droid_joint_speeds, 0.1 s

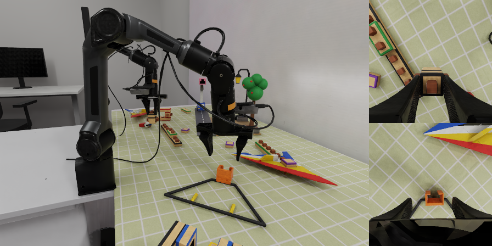R joints -25 97 -67 16 58 -77, 321 -399 82, 17 13 -98, 69 -73 2, 70. L joints -32 92 -64 -16 64 95, 226 80 97, -7 -21 -98, -85 53 -6, 30. Camera 32 -842 319, 35 89 -28, 93 -36 1

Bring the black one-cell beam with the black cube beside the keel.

[-0.07, 0.08, -0.01, 0.03, -0.03, -0.08, 0.30, -0.15, 0.20, 0.11, -0.09, -0.18, 0.42, 1.00]
